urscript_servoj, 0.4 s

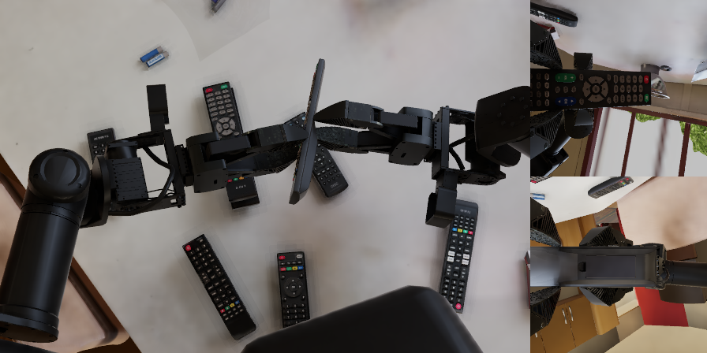R joints -39 -52 88 -74 45 -32 -54, 380 -101 231, 40 91 7, 18 -15 97, 48. L joints -31 24 -42 -63 111 69 -12, 353 -77 240, -6 -99 -14, 18 -15 97, 48. Camera 166 35 1224, 16 -5 -99, -28 -96 0
servoj([-0.6843, -0.9147, 1.5308, -1.2888, 0.7864, -0.5535, -0.9451]) # right
rq_move(126) # right
servoj([-0.5371, 0.4202, -0.7245, -1.1046, 1.9341, 1.2098, -0.2073]) # left
rq_move(126) # left

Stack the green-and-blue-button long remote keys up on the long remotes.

servoj([-0.6844, -0.9185, 1.5303, -1.2914, 0.7844, -0.5549, -0.9443]) # right
rq_move(66) # right
servoj([-0.5369, 0.4313, -0.7369, -1.1197, 1.9578, 1.1993, -0.1875]) # left
rq_move(242) # left
